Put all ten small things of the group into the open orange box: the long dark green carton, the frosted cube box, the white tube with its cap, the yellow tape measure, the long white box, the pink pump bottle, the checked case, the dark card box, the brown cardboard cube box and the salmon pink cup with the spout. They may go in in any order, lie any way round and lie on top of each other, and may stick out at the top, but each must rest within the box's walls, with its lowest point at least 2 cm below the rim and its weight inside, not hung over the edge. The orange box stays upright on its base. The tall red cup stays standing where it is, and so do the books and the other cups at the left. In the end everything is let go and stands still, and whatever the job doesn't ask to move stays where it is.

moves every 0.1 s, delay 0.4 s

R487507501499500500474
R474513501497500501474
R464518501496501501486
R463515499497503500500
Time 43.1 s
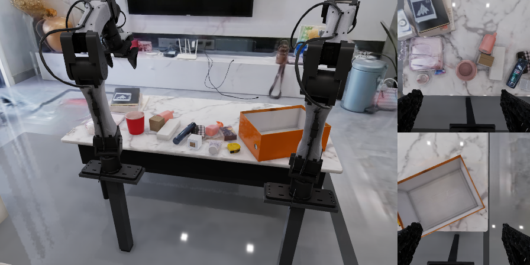C530 R601577480509589545598500480094 L426579516508590543598500480094

R467513498498506499500
R468513499498507499500
R469515499497507500500
R469516500497508500500
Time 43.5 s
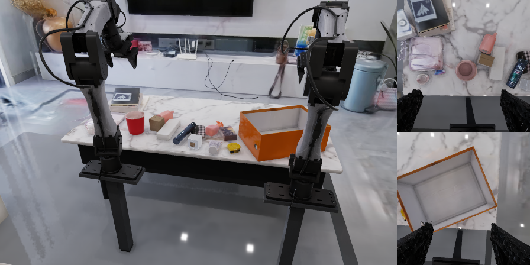C530 R590584482505592540599501486069 L426579516508590543598500480094

R469517500496508500500
R469518501495508500500
R469520502494507500500
R469523502493507500500
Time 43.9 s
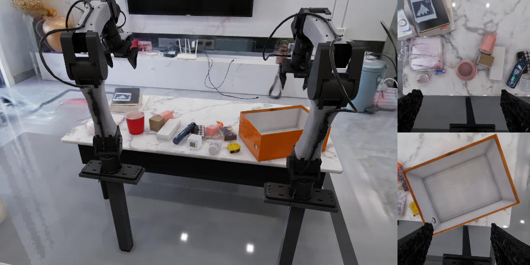C530 R577589481504593535599501486069 L426579516508590543598500480094

R469523502493507500500
R468522502493507499500
R467522502493507499500
R467522501493506499500
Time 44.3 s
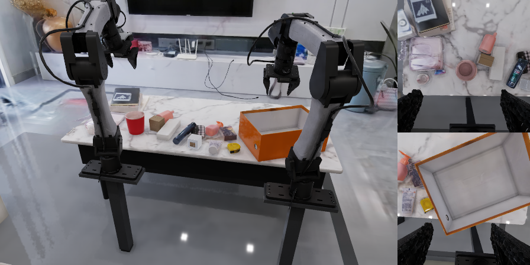C530 R564594482503595530599502486069 L426579516508590543598500480094

R467520502494506500500
R467519502495506500500
R465517503495505500500
R463516503495505501500
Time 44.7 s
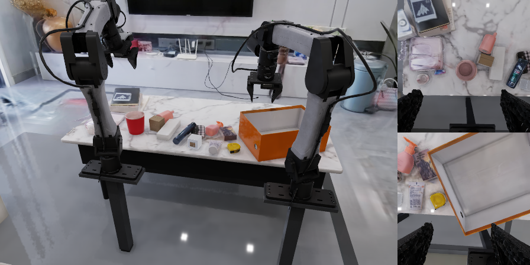C530 R551602482503598521599501484069 L426579516508590543598500480094

R461515504495504502500
R460514503494504503500
R460515502494504503500
R459515501493504503500
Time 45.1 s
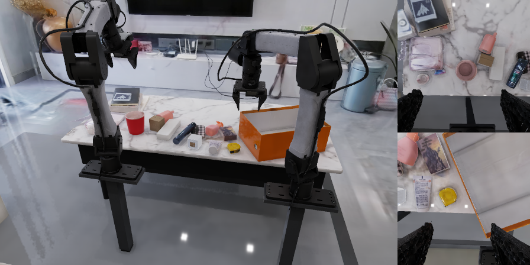C530 R540610482504599514599498483069 L426579516508590543598500480094

R460518500493504503500
R462521499493503502500
R474515498495503502500
R480516498495503502500
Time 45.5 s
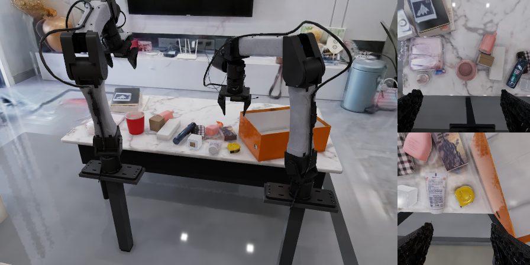C530 R527616484503600509598499482069 L426579516508590543598500480094

R485516498496503502500
R485519498495502501500
R488517497496501501500
R492517495496501500500
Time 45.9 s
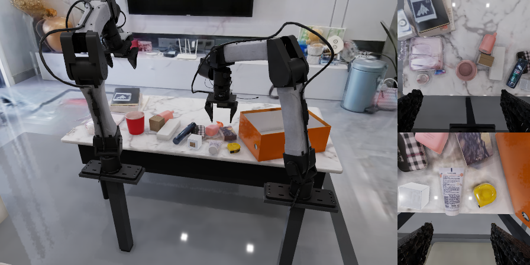C530 R518622484501600505598499481069 L426579516508590543598500480094

R495515495496501500500
R498518493495501499500
R500519491495501498500
R501519491495501498500
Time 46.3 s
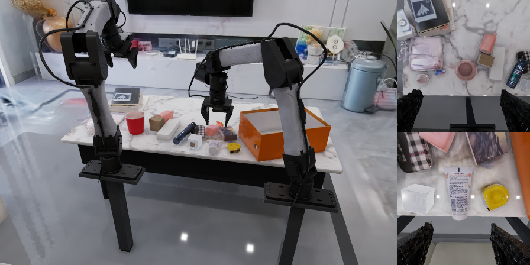C530 R514626486499600504598502480069 L426579516508590543598500480094

R500518491495501498500
R500517492495501498500
R500517491495501498500
R501514490495501498500
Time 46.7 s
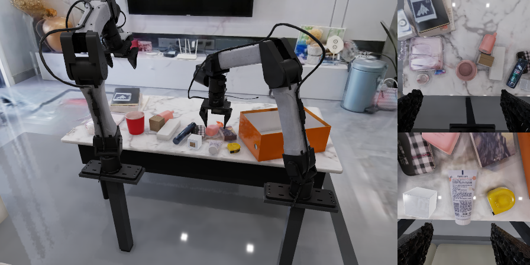C530 R514629486499600504598502480069 L426579516508590543598500480094

R501511490495501498500
R502509491495500498500
R502509490495500498500
R503509490494500497500
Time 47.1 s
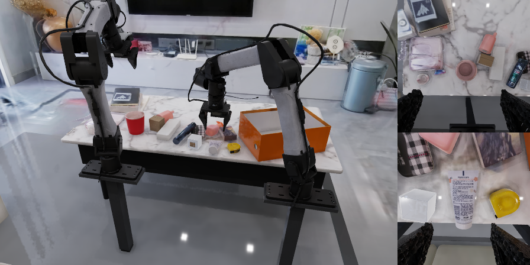C530 R513632486499600504598502479069 L426579516508590543598500480094

R503509490494500497500
R503507491495500497500
R504503491496500498500
R504500493497501498500
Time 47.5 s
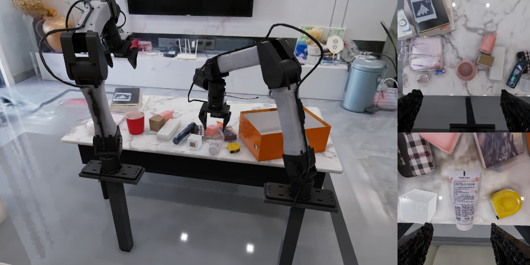C530 R513632486498600504598503479069 L426579516508590543598500480094

R504500494498501498500
R503499497
R502499498
hold
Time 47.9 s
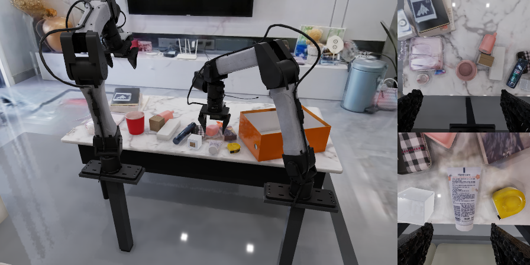C530 R513634485499600501598501480069 L426579516508590543598500480094

hold
hold
hold
R498511500500499501500
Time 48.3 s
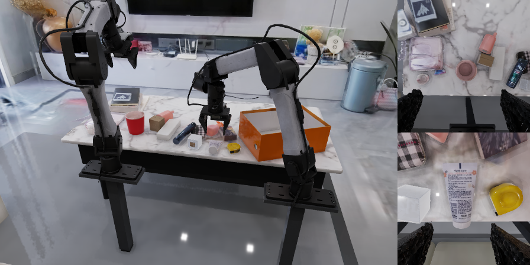C530 R514634484501600500598499479069 L426579516508590543598500480094

R497523500500498501500
R495532501501497501500
R491536506503496502500
R489535509503496503500
R489532510504497504500
R490520511504497504500
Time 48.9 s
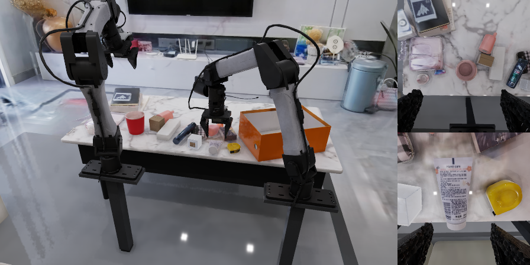C530 R516639481503600497598496479069 L426579516508590543598500480094

R490510511504498504500
R490504511504497504500
R492503509503497503500
R493503508503498503500
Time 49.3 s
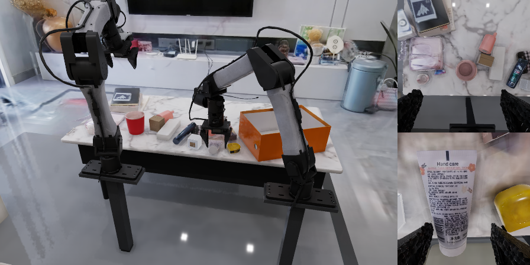C530 R515649481504600496598496480069 L426579516508590543598500480094

R493503507502498502500
R494503506502498502500
R496502504
R497500503501499501460
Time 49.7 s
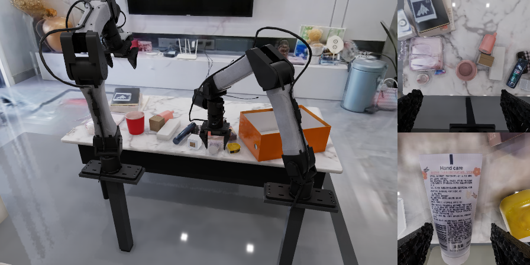C530 R514649482502600498598497480069 L426579516508590543598500480094

R498499502501499501460
R499499501501500501471
R499499501500500500486
R500499500500500500486
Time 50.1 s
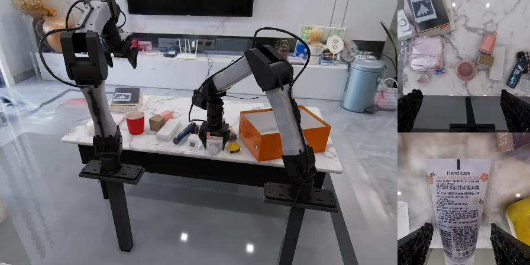C530 R513650483501600499598499482049 L426579516508590543598500480094

R500499500500500500486
R501480500
R501461500500501500490
R503438500500508500490
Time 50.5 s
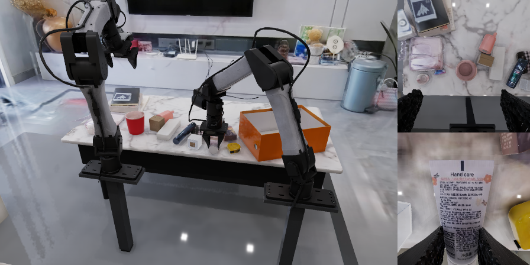C530 R513650483500600500598500482035 L426579516508590543598500480094

R506422499500515500490
R517415496500522500490
R528414493499527499490
R542426490498530499490
R552438490497532498490
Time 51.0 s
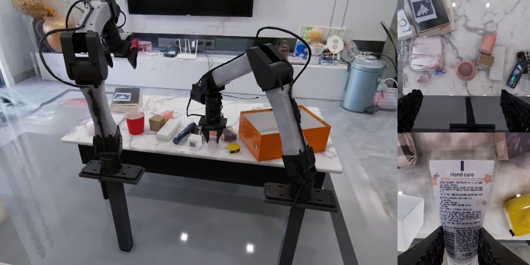C530 R511640485500600500598500479035 L426579516508590543598500480094

R554455489497532498490
R548465490498531498490
R543473492499530499490
R542478492499530499490
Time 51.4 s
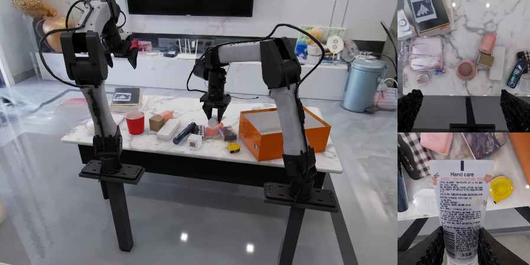C530 R517620486498600501590502457035 L426579516508590543598500480094

R545482492499531499490
R546486490499531499490
R544488490499529499490
R540489490499526499490
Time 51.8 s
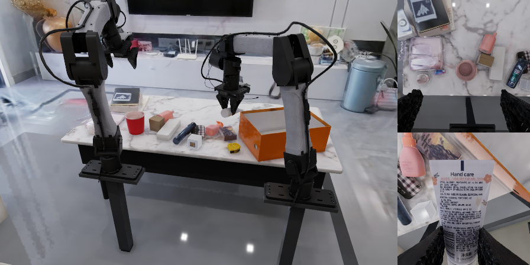C530 R529613487499600500575501434035 L426579516508590543598500480094

R534490490499523499490
R529493490499519499490
R525494489499516499490
R522494490500513499490
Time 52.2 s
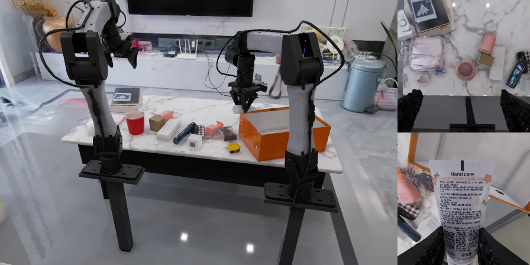C530 R541611487499600500555501416035 L426579516508590543598500480094

R519493491500512500490
R517493492501511500490
R517493492501510500490
R516493492501510500490
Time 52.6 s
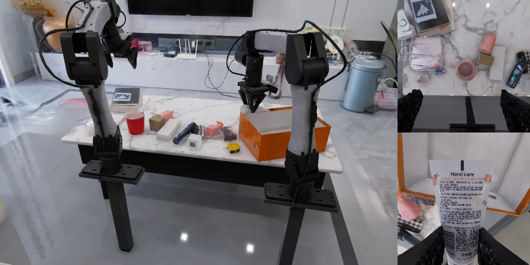C530 R547612487500600499543499410035 L426579516508590543598500480094

R515493494502509500490
R512492494502507500490
R509492494502506500490
R507492495502505500490
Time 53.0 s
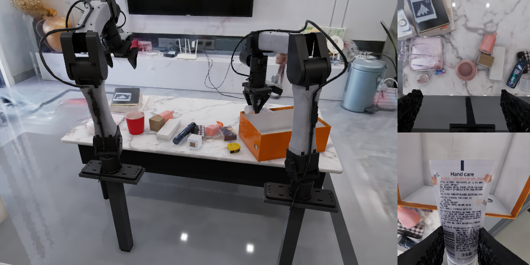C530 R550612487500600498537498407035 L426579516508590543598500480094

R507492495502505500490
R507492495502505500490
R507492495502505500490
R506493495502504500490
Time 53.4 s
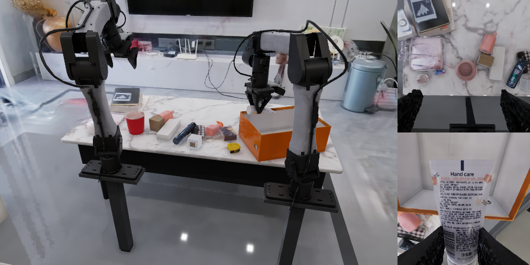C530 R552612487500600498534498406035 L426579516508590543598500480094

R504495496
R502499497
R502501498
R502502498
R502501498
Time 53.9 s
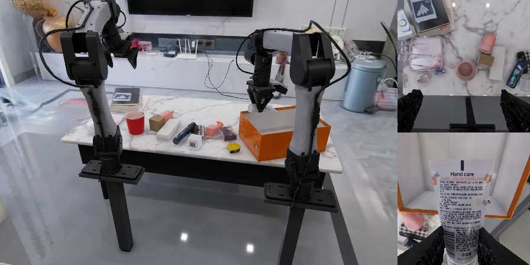C530 R553610486499600501531501405035 L426579516508590543598500480094

R501501498
hold
hold
R508510508
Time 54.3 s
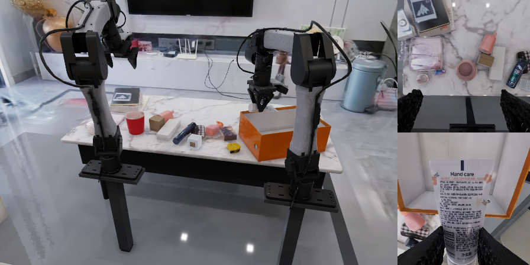C530 R553610486499600500530501405035 L426579516508590543598500480094

R514519517499501499490
R515532520
R510543522501500500490
R502550518
R498550518503499500490
R496549519505499501490
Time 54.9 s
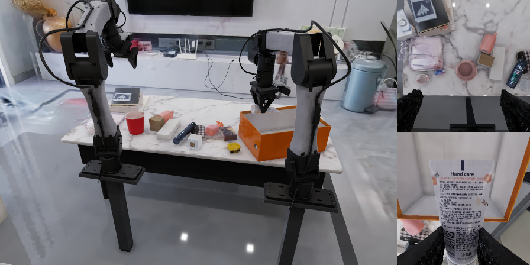C530 R557613487500600498526499403035 L426579516508590543598500480094

R496549519505500501490
R496550518505500501490
R496550519505500501490
R496546518505500501490
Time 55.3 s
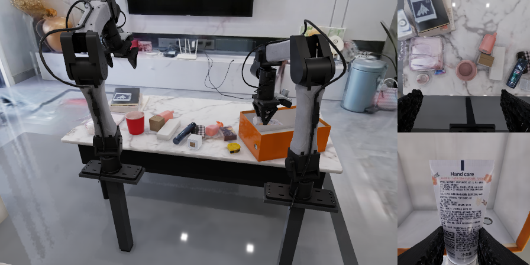C530 R559627486501600495525495403035 L426579516508590543598500480094

R496541517505500501490
R495528517506500501490
R495517515505500501490
R496510514504500501490
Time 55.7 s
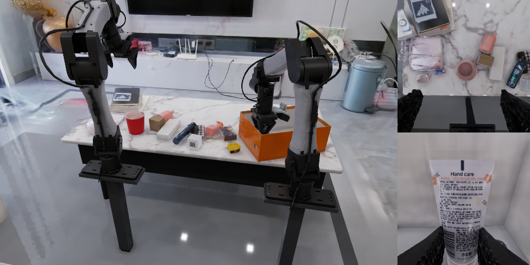C530 R559641487501600495525495403035 L426579516508590543598500480094

R496508511
R497508508502500501521
R497508508501500500521
R497507506501500500515
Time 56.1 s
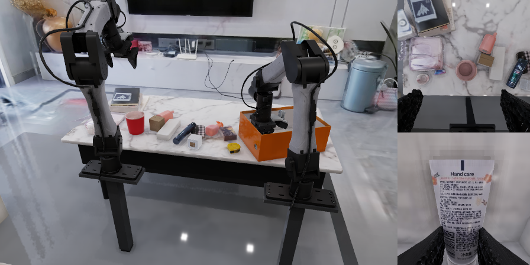C530 R559646489500600498525498403035 L426579516508590543598500480094

R498505504
R498501503
R499499502
R499479501
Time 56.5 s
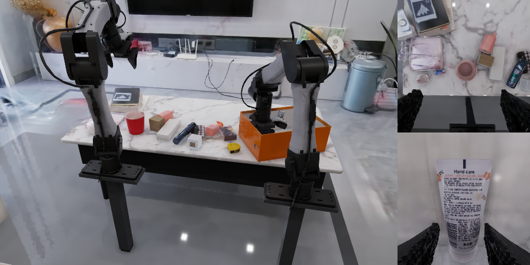C530 R558648490500600499524499403054 L426579516508590543598500480094

R500459500
R500439500500495501500
R501427497501490503500
R501426491501483504500
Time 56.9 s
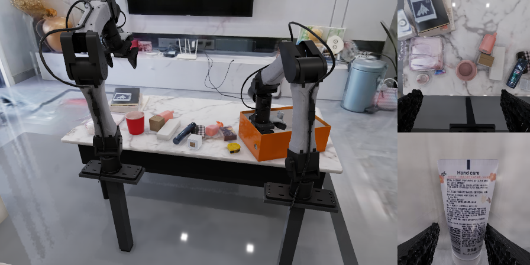C530 R558648491500600500524500403054 L426579516508590543598500480094

R501431485500477505500
R498439483500473506500
R493443482500471507500
R484450483501470507500
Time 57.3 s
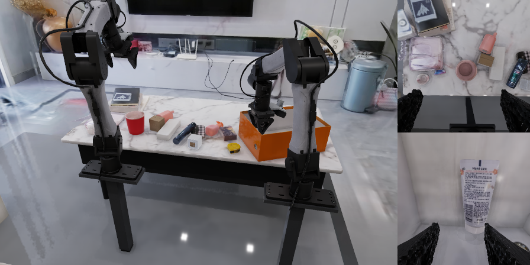C530 R557631495498600504530504405054 L426579516508590543598500480094

R476455483503469508500
R473467483504469508500
R470475483505468508500
R471481486507469508500
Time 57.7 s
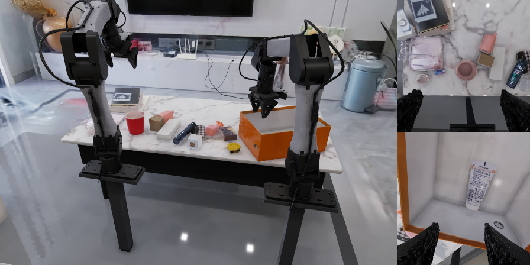C530 R556616495494600505551508414054 L426579516508590543598500480094

R471483490509469508500
R472485492510470508500
R472489493512470509500
R472493494512470509500
